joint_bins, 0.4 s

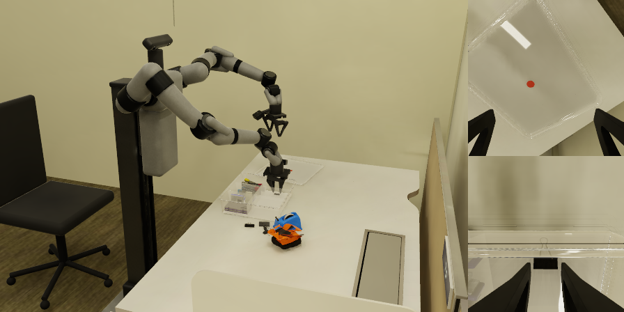R joints -39 -14 -64 -54 -21 51 -56, 455 147 24, 0 14 -99, 100 2 1, 27. L joints -18 97 -19 -110 -16 -41 -64, 362 413 196, 0 0 -100, -71 70 0, 89. Camera 943 -1638 850, -34 88 -34, 93 36 0

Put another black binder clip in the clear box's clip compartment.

105 142 123 92 143 152 113 76 128 128 128 128 128 128 128 253
